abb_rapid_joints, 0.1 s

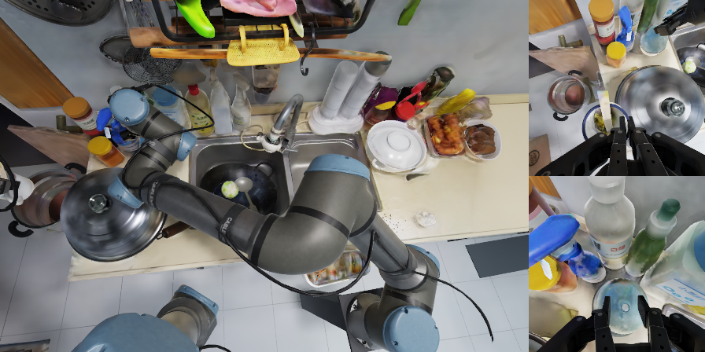R joints -35 -142 -51 -53 78 27, 682 333 146, 42 20 -88, 43 -90 0, 42. L joints -38 -85 -100 -79 76 69, 452 560 317, 26 -9 -96, -31 -95 0, 7. Camera 183 69 863, 37 -13 -92, -15 -99 8
T_ROB_R: MoveAbsJ [-35.1,-142.2,-51.2,-52.8,77.8,26.8], vmax, fine, tool0;
T_ROB_R: g_MoveTo 41.9;
T_ROB_L: MoveAbsJ [-38.0,-85.0,-99.9,-79.0,76.5,69.2], vmax, fine, tool0;
T_ROB_L: g_MoveTo 6.5;

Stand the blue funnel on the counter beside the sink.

T_ROB_R: g_MoveTo 1.2;
T_ROB_L: g_MoveTo 0.1;
